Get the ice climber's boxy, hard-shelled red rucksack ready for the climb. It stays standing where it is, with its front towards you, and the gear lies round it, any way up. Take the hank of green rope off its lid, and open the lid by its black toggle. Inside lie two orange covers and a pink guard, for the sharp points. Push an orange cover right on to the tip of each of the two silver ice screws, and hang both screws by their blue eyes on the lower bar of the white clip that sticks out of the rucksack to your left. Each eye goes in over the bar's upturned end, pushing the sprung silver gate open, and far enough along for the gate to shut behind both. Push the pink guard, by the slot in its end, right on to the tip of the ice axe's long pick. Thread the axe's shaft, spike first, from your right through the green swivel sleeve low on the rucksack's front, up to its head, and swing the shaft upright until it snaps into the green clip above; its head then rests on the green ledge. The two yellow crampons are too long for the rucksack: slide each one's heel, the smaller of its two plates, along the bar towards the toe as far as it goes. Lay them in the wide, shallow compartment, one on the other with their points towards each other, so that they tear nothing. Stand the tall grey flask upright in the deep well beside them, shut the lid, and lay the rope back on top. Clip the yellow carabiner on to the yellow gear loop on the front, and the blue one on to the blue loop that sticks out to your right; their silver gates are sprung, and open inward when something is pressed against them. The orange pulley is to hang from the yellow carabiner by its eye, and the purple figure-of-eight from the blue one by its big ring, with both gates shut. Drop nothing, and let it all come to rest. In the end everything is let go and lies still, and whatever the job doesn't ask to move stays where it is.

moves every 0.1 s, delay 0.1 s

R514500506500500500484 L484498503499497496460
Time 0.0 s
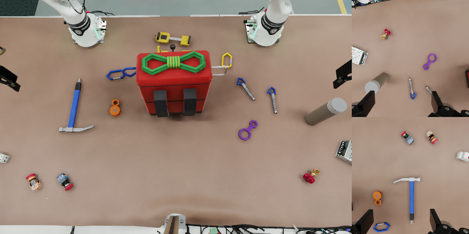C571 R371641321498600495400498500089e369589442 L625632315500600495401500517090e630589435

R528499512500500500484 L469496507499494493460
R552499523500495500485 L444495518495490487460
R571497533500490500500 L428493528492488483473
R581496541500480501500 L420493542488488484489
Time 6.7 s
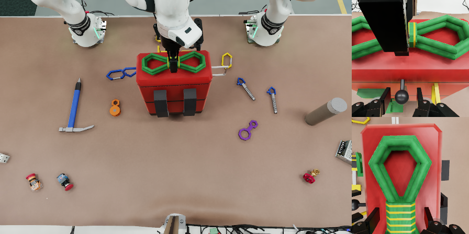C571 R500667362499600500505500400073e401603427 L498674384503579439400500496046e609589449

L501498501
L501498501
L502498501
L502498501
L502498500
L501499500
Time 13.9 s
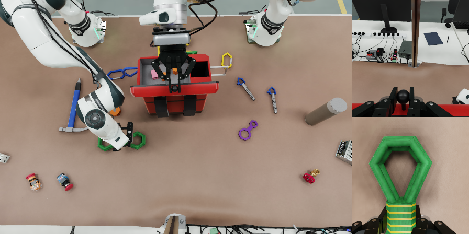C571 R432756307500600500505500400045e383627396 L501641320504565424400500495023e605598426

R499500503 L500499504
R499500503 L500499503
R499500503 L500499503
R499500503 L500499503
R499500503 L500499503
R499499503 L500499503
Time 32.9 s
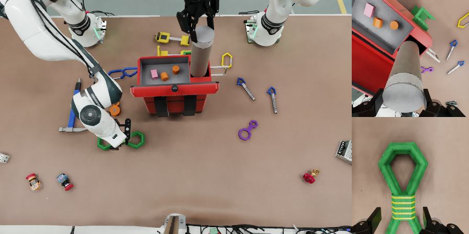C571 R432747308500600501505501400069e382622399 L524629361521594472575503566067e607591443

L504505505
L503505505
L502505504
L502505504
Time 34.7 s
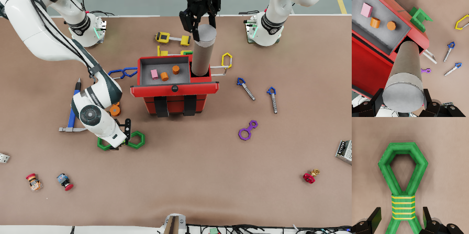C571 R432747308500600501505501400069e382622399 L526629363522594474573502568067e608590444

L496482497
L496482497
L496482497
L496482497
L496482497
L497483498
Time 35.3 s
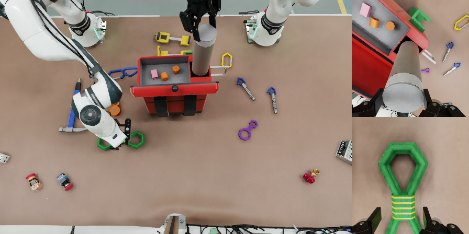C571 R432747308500600501505501400069e382622399 L526629363523594474573501568067e607590443

L497483498
L496486496497501501490
L494489492496501502490
L495494491497501502490
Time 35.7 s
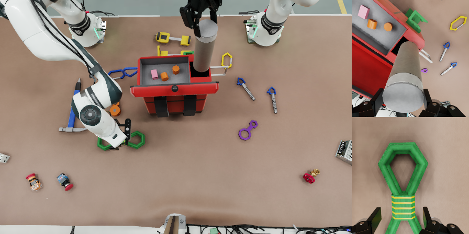C571 R432747308500600501505501400069e382622399 L526625365523594475574500568067e606591443

L497498491
L497501493
L498501494
L499501497
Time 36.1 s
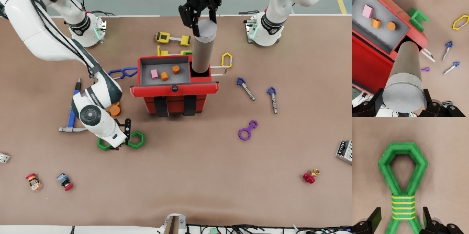C571 R432747308500600501505501400069e382622399 L525625363522594474574501567067e606591442

hold
hold
L502499500
L502500500
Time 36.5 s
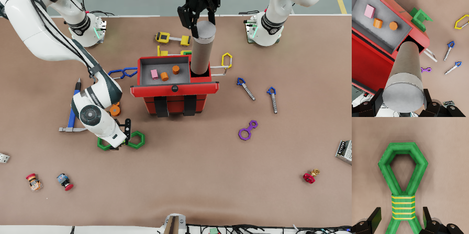C571 R432747308500600501505501400069e382622399 L524625362522594473574502567067e606591442

L502500501
L502500501
L502500501
L502500501
L502500501
L502500501
L502503501
L502506501
L502508502
L502509502
L502509503
L502509503
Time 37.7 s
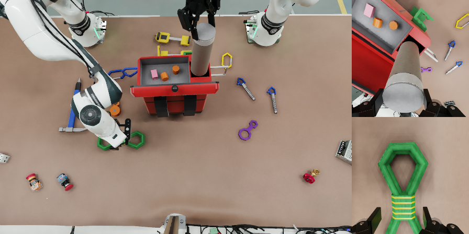C571 R432747308500600501505501400069e382622399 L524627362522594473575502567067e606591442

L502509504
L502509504
L502506504
L502505504
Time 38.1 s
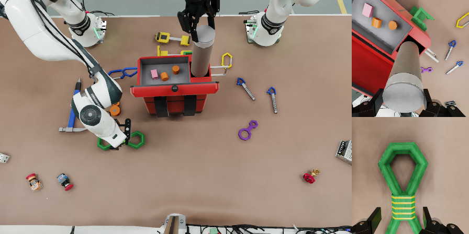C571 R432747308500600501505501400069e382622399 L524629362522594472575502566067e607591443

L502505503
L502505503
L502505503
L502505503
L502505503
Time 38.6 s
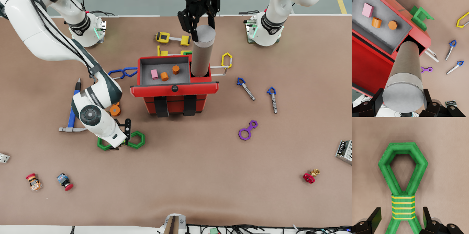C571 R432747308500600501505501400069e382622399 L525629362522593472575502566067e607590443

L501505503
L501505503
L500505503
L500505503
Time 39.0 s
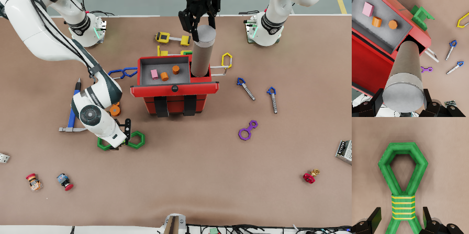C571 R432747308500600501505501400069e382622399 L525629362522593472574503567067e608590444

L500505503
L500505503
L499505503
L499500503
L499495503
L500490503
L500485503
L500485503
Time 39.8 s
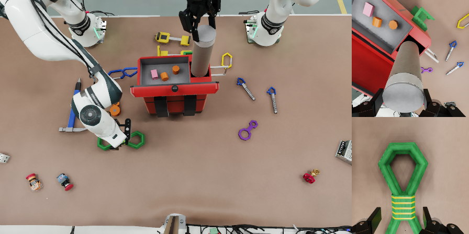C571 R432747308500600501505501400069e382622399 L526629363522594473574502567067e608590444

L497484500
L496483499
L496484498
L495485498
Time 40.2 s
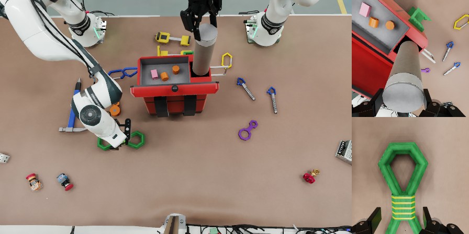C571 R432747308500600501505501400069e382622399 L527628363523594475573500568067e608590444

L492486496
L491488495499502503490
L493490495498501502490
L497493496
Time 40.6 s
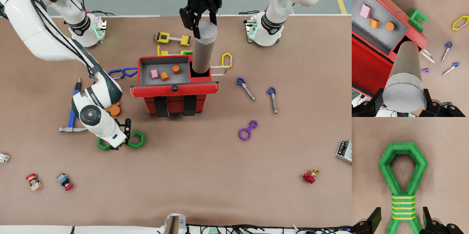C571 R432747308500600501505501400069e382622399 L525626363522594475574501567067e607591443

L499496498
L501498499
L502499499
L502500499
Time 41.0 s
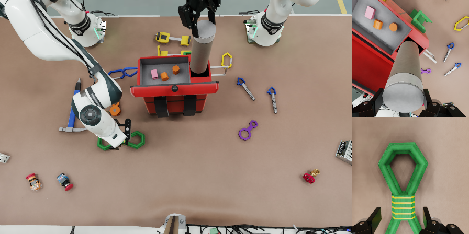C571 R432747308500600501505501400069e382622399 L524625363521594474574502567067e606591442

L502500499
L502500498
L502500499
L502500499
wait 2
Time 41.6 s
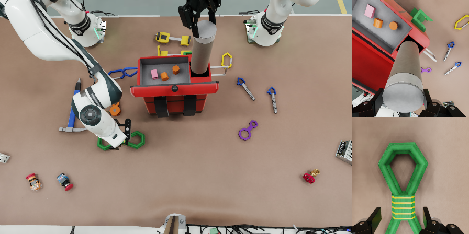C571 R432747308500600501505501400069e382622399 L525625362521594474574502567067e606591442

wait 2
L501504501
L501507501
L501509501
L500509501
L500508500
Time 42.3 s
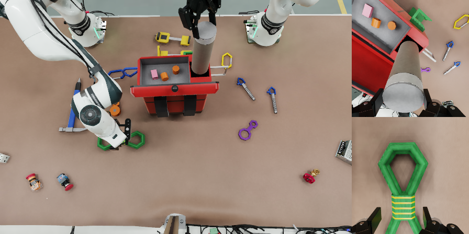C571 R432747308500600501505501400069e382622399 L525626363523594474574501567067e606591442

L499508499
L499508499
L500508500
L501505500
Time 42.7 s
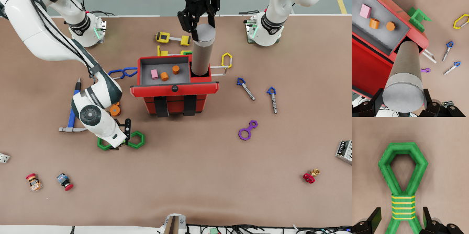C571 R432747308500600501505501400069e382622399 L524629363523594474575500567067e606591442

L502503500
L502500500498499502490
L502499500498499502490
L503498500498498502490
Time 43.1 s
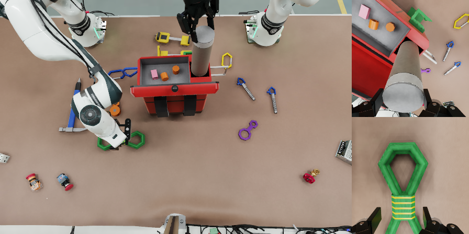C571 R432747308500600501505501400069e382622399 L524630363523594474575500566067e606591442

L503498500498498502490
L503499500
L503499500
L503500500
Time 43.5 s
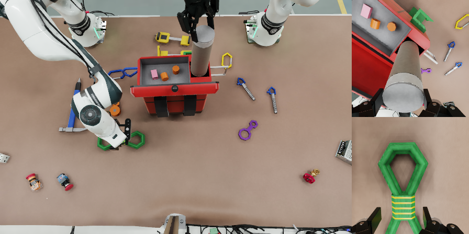C571 R432747308500600501505501400069e382622399 L524630363522594473574502567067e607591443

hold
hold
L498501500
L498501500
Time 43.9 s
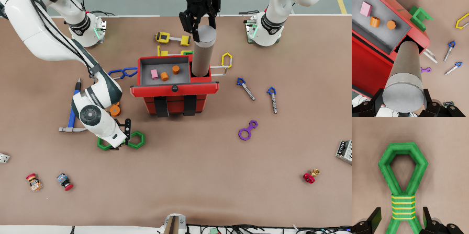C571 R432747308500600501505501400069e382622399 L525630363523593472574502568067e608590444

L498501500
L498516500
L498531500
L499534501
L501541502
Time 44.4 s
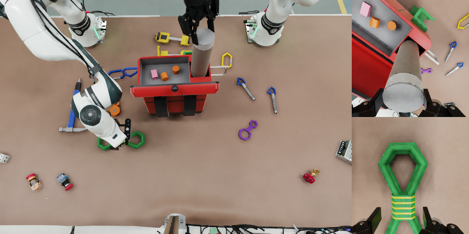C571 R432747308500600501505501400069e382622399 L524636362523593472574502567067e608590444

L501542503
L502535504
L502537504
L501540504
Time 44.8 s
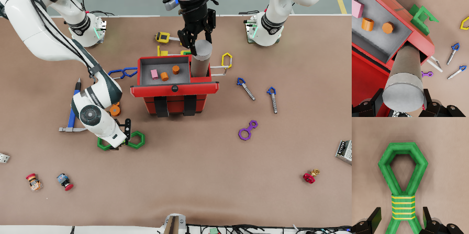C571 R432747308500600501505501400069e382622399 L524647362523593472574501567067e609590445

L501534504
L501538504
L501537504
L501533504
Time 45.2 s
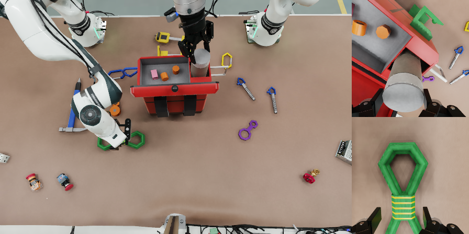C571 R432747308500600501505501400069e382622399 L524660362523593472574502567067e610589445

L501529504
L501523504
L501518503
L500512502
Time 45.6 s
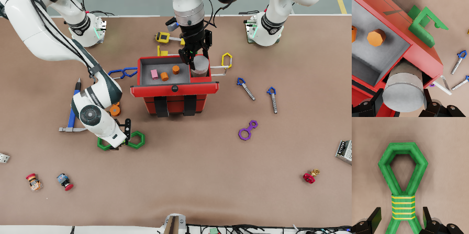C571 R432747308500600501505501400069e382622399 L525670362522594473574502567067e610589445

L500509501
L500507501
L500507501
L500507501
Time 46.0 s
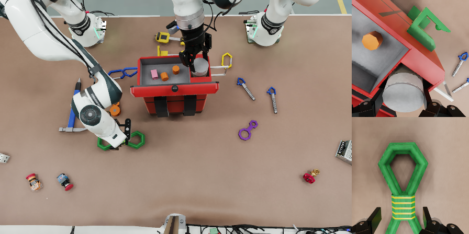C571 R432747308500600501505501400069e382622399 L525673362522594473574502568067e610589445

L500507500
L499508500
L499506500
L499504500
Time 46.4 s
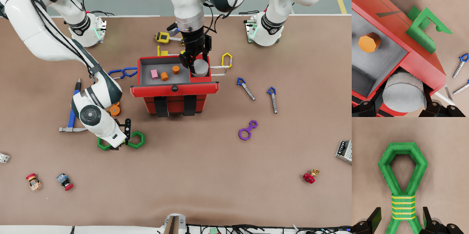C571 R432747308500600501505501400069e382622399 L525675363522594473574502568067e610589445

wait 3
L499499499
L499499499
L499499499
L499499499
L499499499
L499499499
L499499499
L498499500
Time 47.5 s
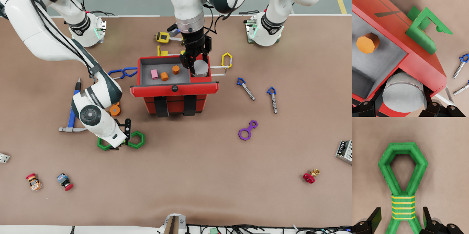C571 R432747308500600501505501400069e382622399 L525676363522594473574502568067e610589445

L498499500
L498499500
hold
hold
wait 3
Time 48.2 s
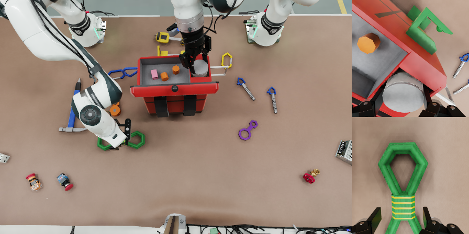C571 R432747308500600501505501400069e382622399 L525676363522594473574502568067e610589445

hold
hold
hold
hold
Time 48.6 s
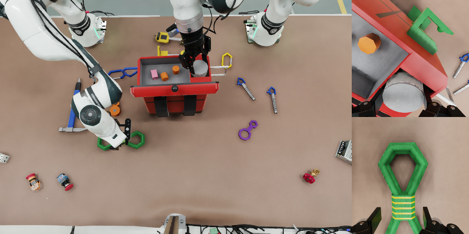C571 R432747308500600501505501400069e382622399 L525676362522594473574502568067e610590444

hold
L501500500500500500514
L501500500500500500510
L501500500500500500510
L501500501500500500506
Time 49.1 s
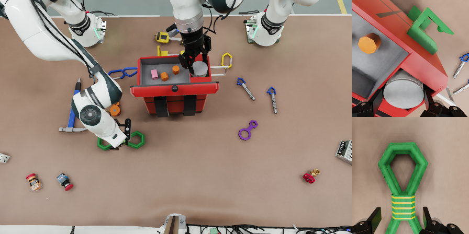C571 R432747308500600501505501400069e382622399 L524675362522594473574502568078e610590444

L501502502
L502503502
L501503502
L501503502
L501503502
L501503502
L501503501
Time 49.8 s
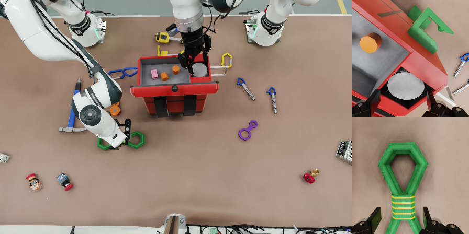C571 R432747308500600501505501400069e382622399 L525675362522594473574502568076e610590444

L501502501
R499488502500493500471 L500494500
R498475504500486500471 L500485500
R496449513500474500472 L500478500
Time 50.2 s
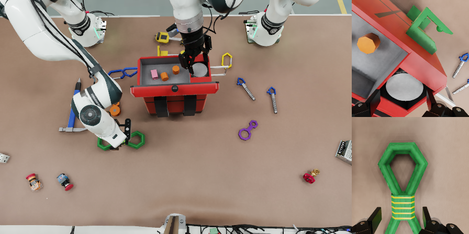C571 R432746308500600500509500400051e381620400 L525676363523594473574502568076e610589444

R494426523500465500489 L500471500
R491409533500462501500 L513472502500496503464
R488403542500462501500 L527475505500493504464
R488404549501464501500 L548485507500480509464
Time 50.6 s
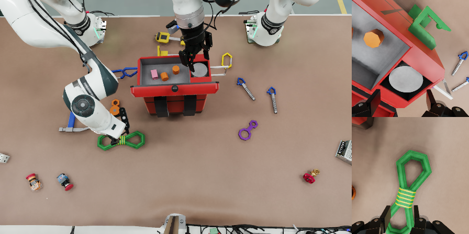C571 R433723310500600499542499409040e378611408 L526669362523593472572503569060e612589447

R491409554501465501500 L566493511499469513481
R495413555502466500500 L580506513499462516500
R498416555502467500500 L586515514498459518500
R503419555502467500500 L587526515497458518500
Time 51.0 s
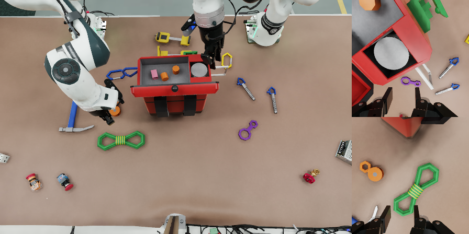C571 R433695322500600499571500429040e376598424 L546669362522595478543511590040e621586455

R507420555501467499500 L586534515497458517500
R515424555501466499500 L582541515497459516500
R521426556501465499500 L578544514498460516500
R534434555501462499500 L574547513498461515500
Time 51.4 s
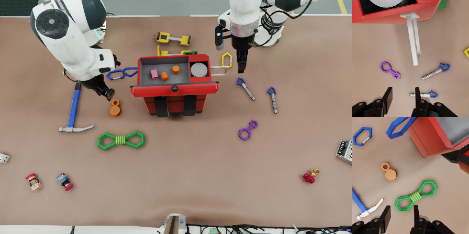C571 R437670336499600499590500457040e378591440 L572681364518597484500516599040e630585467

R545440554502460499500 L572548511498461515500
R562459550502459499500 L569550510498461514500
R575475545503458498500 L567552509498460514500
R583500536503461498500 L565553508498459513500
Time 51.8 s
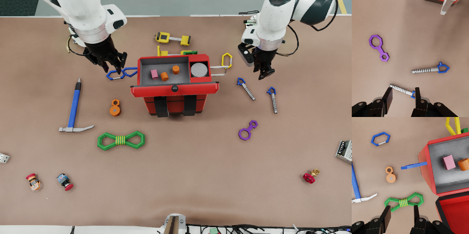C571 R454654351499600497600501495040e382589447 L595698365514598489460515590040e634585472

R586518526504463499500 L563554507498458512500
R582535514504470499500 L560555505499457511500
R580544505505475499500 L556558502500455511500
R567542498504483498500 L550559499500454510500
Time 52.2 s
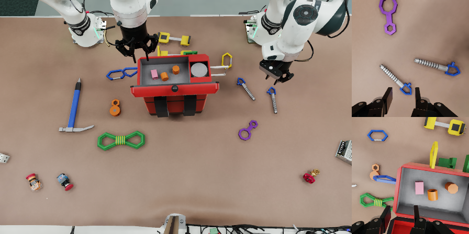C571 R477659360498600497596503526040e386592439 L615715368509599493425511565040e633585469

R556536496504489497500 L545559496501453509500
R537522496503494497500 L536554495502455508500
R522509497502497498500 L529547494502457507500
R511499498 L520538493502464506500
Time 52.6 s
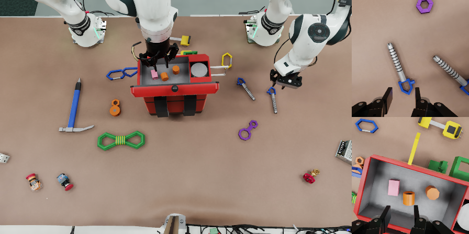C571 R489669359499600500594501535040e390598428 L627729369505600497405505530040e632585458

R506495499 L513530491501470505500
R504496501 L508518489500481504500
R503498502 L505508489499489502500
R502499503 L504502489498493502500
